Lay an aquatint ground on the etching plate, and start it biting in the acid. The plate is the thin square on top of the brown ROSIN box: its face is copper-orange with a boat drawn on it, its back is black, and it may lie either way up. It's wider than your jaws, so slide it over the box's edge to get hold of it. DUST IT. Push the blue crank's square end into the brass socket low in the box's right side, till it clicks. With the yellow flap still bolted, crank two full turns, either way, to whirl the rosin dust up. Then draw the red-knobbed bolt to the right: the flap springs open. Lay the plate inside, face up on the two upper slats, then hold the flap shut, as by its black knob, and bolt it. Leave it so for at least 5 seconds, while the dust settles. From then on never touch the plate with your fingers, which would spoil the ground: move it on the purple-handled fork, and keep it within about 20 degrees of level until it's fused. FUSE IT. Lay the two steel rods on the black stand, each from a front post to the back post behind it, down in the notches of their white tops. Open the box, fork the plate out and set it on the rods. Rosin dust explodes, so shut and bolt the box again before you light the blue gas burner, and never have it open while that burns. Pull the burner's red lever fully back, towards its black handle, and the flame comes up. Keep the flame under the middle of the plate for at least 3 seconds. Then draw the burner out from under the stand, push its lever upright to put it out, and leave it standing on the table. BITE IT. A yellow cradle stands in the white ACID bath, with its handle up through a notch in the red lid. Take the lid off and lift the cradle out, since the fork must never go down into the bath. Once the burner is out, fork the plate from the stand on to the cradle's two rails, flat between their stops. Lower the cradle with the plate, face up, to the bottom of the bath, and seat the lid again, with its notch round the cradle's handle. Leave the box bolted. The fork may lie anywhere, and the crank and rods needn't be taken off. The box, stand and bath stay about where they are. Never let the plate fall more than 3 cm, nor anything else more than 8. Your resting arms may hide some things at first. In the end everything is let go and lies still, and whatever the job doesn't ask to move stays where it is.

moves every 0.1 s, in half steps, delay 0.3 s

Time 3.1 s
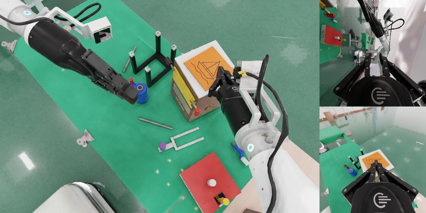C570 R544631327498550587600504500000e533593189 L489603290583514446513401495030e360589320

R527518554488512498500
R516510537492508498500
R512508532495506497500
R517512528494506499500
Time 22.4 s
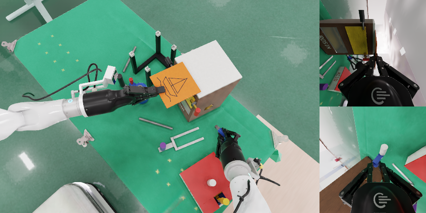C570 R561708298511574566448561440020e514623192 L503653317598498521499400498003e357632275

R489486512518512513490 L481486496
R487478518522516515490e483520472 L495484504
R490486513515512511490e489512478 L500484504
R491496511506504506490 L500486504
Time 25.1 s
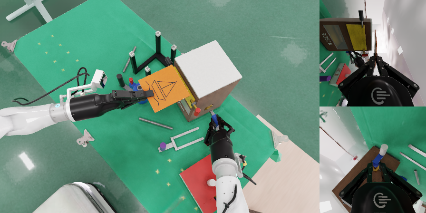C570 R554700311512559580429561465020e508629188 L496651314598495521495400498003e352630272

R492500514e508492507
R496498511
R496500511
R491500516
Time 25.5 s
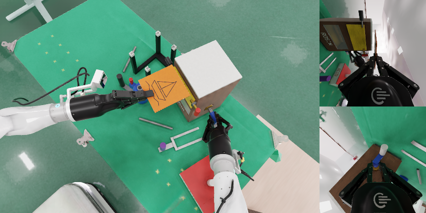C570 R552700314511559580429561465020e508628190 L496651314598495521495400498003e352630272

R491498516
R493498517
R493498517
R491498516
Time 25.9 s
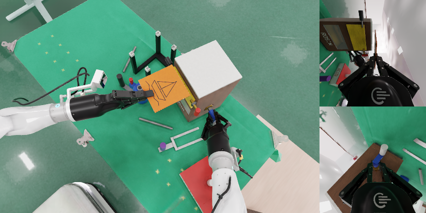C570 R551700316511559580429561465020e508628191 L496651314598495521495400498003e352630272

R494498510
R496498507
R498498503
R498498503
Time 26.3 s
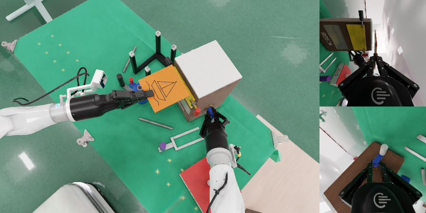C570 R550700318511559580429561465020e508628193 L496651314598495521495400498003e352630272

R498498503
R498498503
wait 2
R498500503499500502522
R498500503499500502522
R499498502500500500519
R498504496499500502506
R498504496
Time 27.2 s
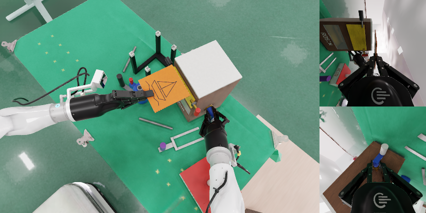C570 R550699319512559580429561465036e508628193 L496651314598495521495400498003e352630272

R498504496
R504502498
R500486475
R498470455
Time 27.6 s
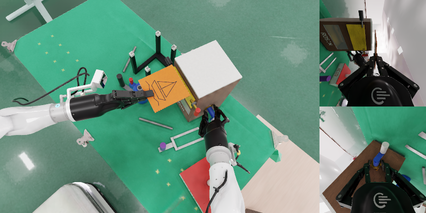C570 R550700319511559580428560465041e508628192 L496651314598495521495400498003e352630272

R507484439
R512506433
R519524437
R523532447e489510475
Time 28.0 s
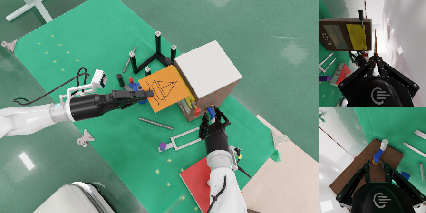C570 R549695313511559580428561465041e508629186 L496651314598495521495400498003e352630272

R518524464e487510490
R509524492502502501500
R506528510
R508524509
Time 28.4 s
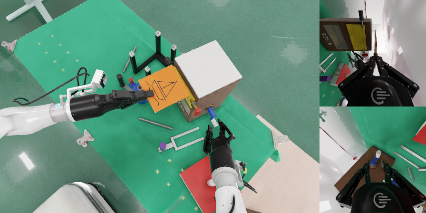C570 R553700302511560579429561465041e508630181 L496651314598495521495400498003e352630272

R507510516
R506506517
R502506517
R506504515
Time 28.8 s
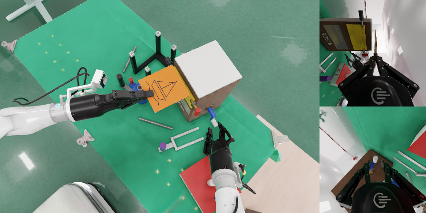C570 R554705304512559580429561465041e507630184 L496651314598495521495400498003e352630272

R506504515e510490510
R504504514e510490510
R506506510
R506504506500502500460
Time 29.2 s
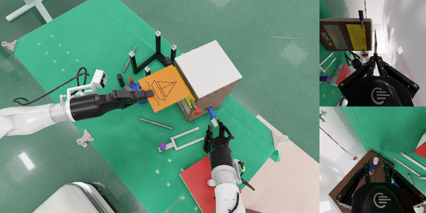C570 R554707307511559580429561465041e507629188 L496651314598495521495400498003e352630272

R502498505500502500460
R502496501500500500470
R500500500500498500483
R500498500500500500483
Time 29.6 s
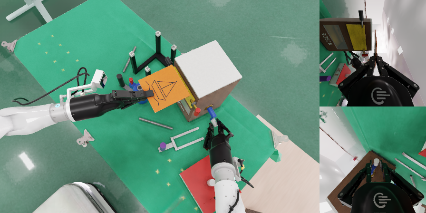C570 R555708308512559580429561466018e508628189 L496651314598495521495400498003e352630272

R500498500500500500483
hold
hold
hold
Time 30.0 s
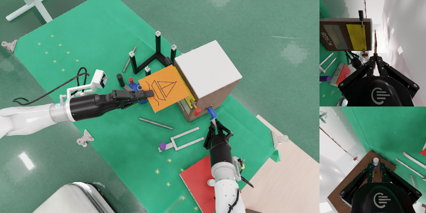C570 R555708308512559580429561465017e508628189 L496651314598495521495400498003e352630272

hold
R486494492503500495490
R471488486506500490490
R466480483507500488490
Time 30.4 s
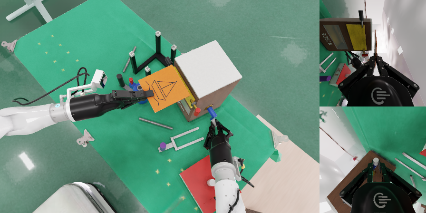C570 R555708308512559580429561465017e507630187 L496651314598495521495400498003e352630272

R471470486507500488490
R483460493508500486490
R492456498509500484490
R504452505509500484490
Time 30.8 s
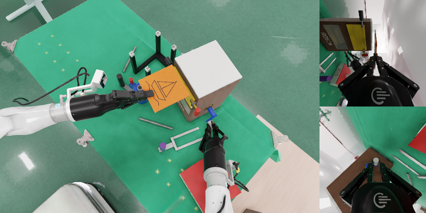C570 R549704305516555582433567468017e502634179 L496651314598495521495400498003e352630272

R515450511508500486490
R527454517505500491490
R536460522
R542474524
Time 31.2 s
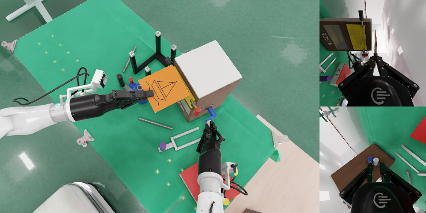C570 R549697305520550584441575470017e499635174 L496651314598495521495400498003e352630272

R541490521
R535510520
R533520519
R524534514
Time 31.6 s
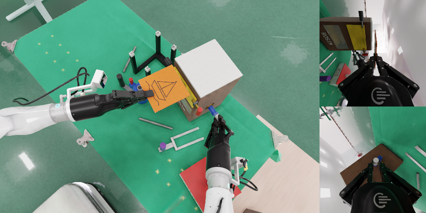C570 R556691309521548585442576471017e503633178 L496651314598495521495400498003e352630272

R516542509
R503548502
R493548501
R478546494
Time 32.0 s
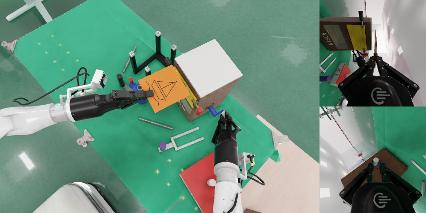C570 R563696312522548585443577472017e505632185 L496651314598495521495400498003e352630272

R468542491
R458534485
R450526483e479520460
R452508484e485516445
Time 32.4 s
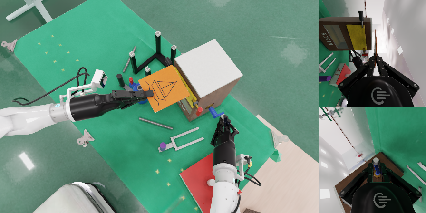C570 R562704311523548585443577472018e503632188 L496651314598495521495400498003e352630272

R455496482
R465482480
R471474482
R482466487
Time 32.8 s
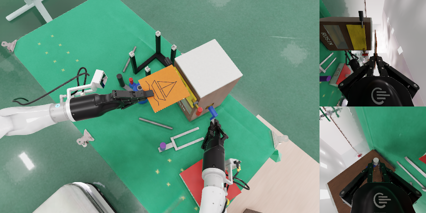C570 R552706307521548585441576472018e500635181 L496651314598495521495400498003e352630272

R491462492
R503460499
R510460503e517488491
R522464510
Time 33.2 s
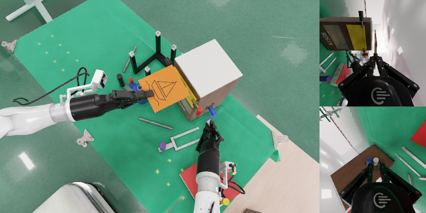C570 R548699305521548585440575473018e501634172 L496651314598495521495400498003e352630272

R529470514
R536482518
R538494519e513494535
R538510519e507496541
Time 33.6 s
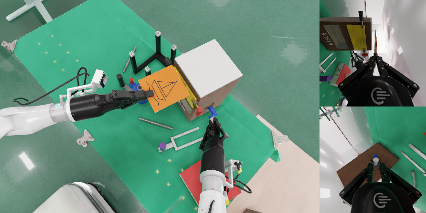C570 R552692307521548585442576472018e504632172 L496651314598495521495400498003e352630272

R534520517
R524532514
R517540510
R504546505
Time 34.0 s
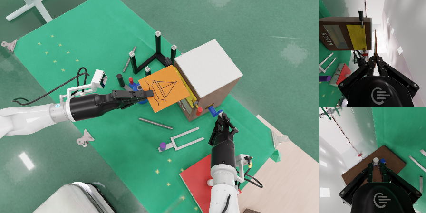C570 R560692311522548585443577471018e507631179 L496651314598495521495400498003e352630272

R495548502
R481544496
R473540491
R464532487
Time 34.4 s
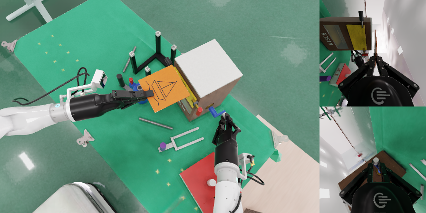C570 R563701312522548585443577471018e505631186 L496651314598495521495400498003e352630272

R453530482
R456512484
R462500486e493508452
R473496487e501502457
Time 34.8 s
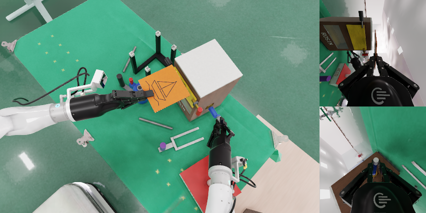C570 R558707309522548585442576472018e502633186 L496651314598495521495400498003e352630272

R487498490
R485490489
R477478484
R486484488
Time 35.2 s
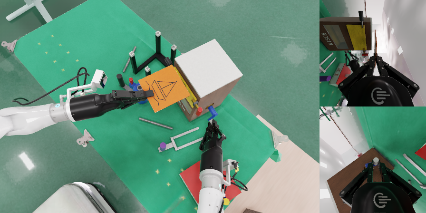C570 R552706307521548585442576472018e500635178 L496651314598495521495400498003e352630272

R497496494
R499504497
R499504497
R499504497
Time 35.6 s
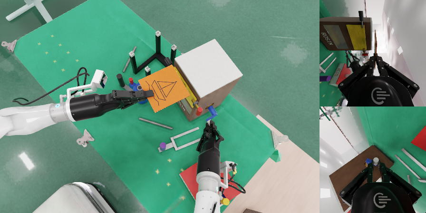C570 R549703306521548585442576472018e501634173 L496651314598495521495400498003e352630272

R499504497
R499504497
R499504497
R498504499
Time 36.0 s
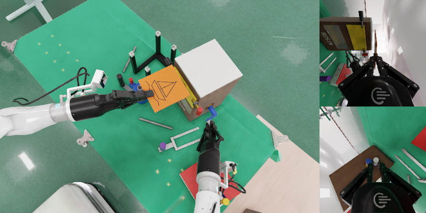C570 R549703305522548585442576472018e501634173 L496651314598495521495400498003e352630272

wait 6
R498500499500500500519
R498500499500500500519
R498498499500500500516
R505492503
R502482485
R497474464
R490472453500496496500
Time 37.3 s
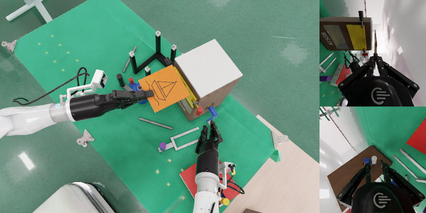C570 R548704305521549585442576471035e501634171 L496651314598495521495400498003e352630272

R487468454499492493500
R484456471502486488500
R486448485504480484500
R490468494498472462500
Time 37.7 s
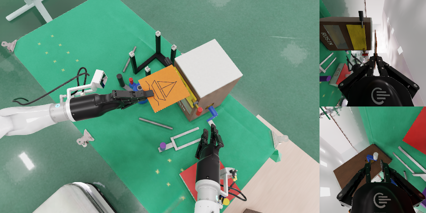C570 R546697298520547586443577471035e503632164 L496651314598495521495400498003e352630272

R497488498491466435500
R496500500488464427500
R496498502488462424500
R499498502488464427500
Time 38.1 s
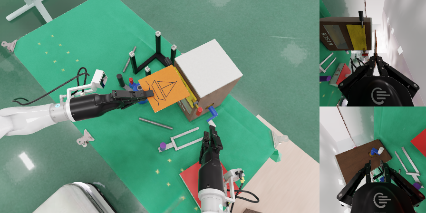C570 R545691296516544588478589460035e503631159 L496651314598495521495400498003e352630272

R497500501487464426500
R497500501487464426500
R499498502488462424500
R499498502488462427500
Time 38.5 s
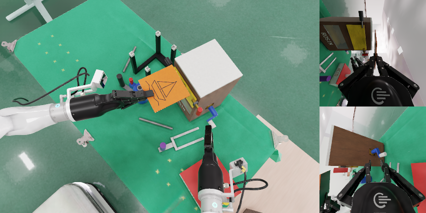C570 R545691296516544589541579454035e502631159 L496651314598495521495400498003e352630272

R499500502488464427500
R487468499496468450500
R475438495506470473500
R478420494507470479500
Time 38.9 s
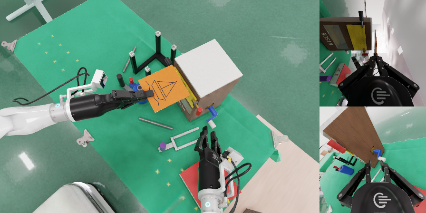C570 R545691296516543589588535468035e502631159 L496651314598495521495400498003e352630272

R479420493508472482500
R476418493508470477500
R478422494507470479500
R478422494506470478500
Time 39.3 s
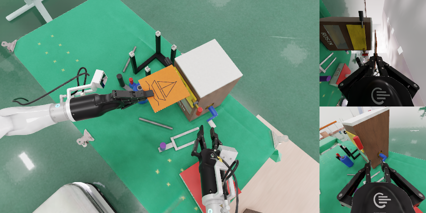C570 R539678295503537593598518490035e505628157 L496651314598495521495400498003e352630272

R480420495507470479500
R490452497505482487500
R501482498
hold
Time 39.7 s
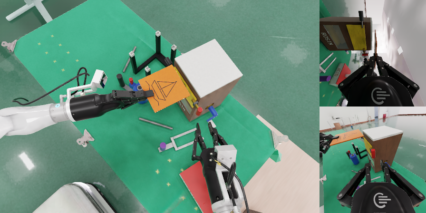C570 R534662294487534593599501513035e511624157 L496651314598495521495400498003e352630272

hold
hold
hold
R496508523
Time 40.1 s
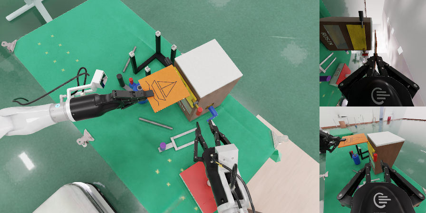C570 R534660294486533593599500515035e514622159 L496651314598495521495400498003e352630272

R492514546
R493508537
R496506532
R496510535
R492506530
R494504522
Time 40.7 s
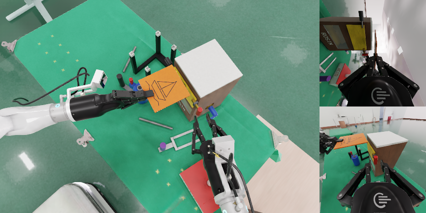C570 R533662300486533593599500515035e514623164 L496651314598495521495400498003e352630272

R497508521
R496506516498500499465
R498500508500500500465
R501498503500500500476
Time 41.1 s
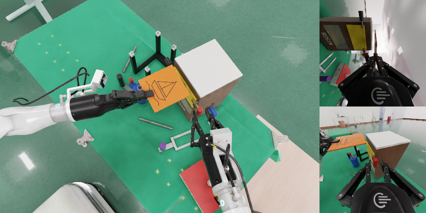C570 R532664305486533593599500515035e514624168 L496651314598495521495400498003e352630272

R502498501500500500483
R502498501500500500483
R502498501500500500483
R504498498
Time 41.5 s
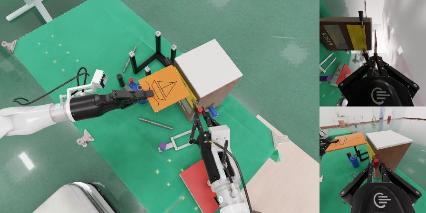C570 R532664306486534593599500515017e514624169 L496651314598495521495400498003e352630272

R507498492
R509498489
R509498489
R509498489
R509498489
R509498489
R510498487
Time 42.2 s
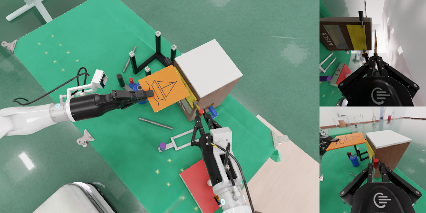C570 R533664304485534593599500515017e514624168 L496651314598495521495400498003e352630272

R507498492
R504498498
hold
hold
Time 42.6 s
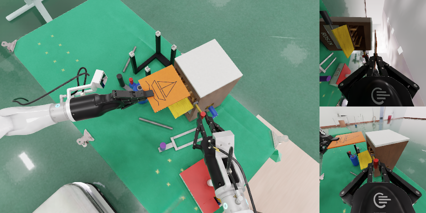C570 R534664302485534593599500515017e514623167 L496651314598495521495400498003e352630272

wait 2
L485524489499496506497
L471548479496492511497
L466558474495492513497
L478534485498494508497
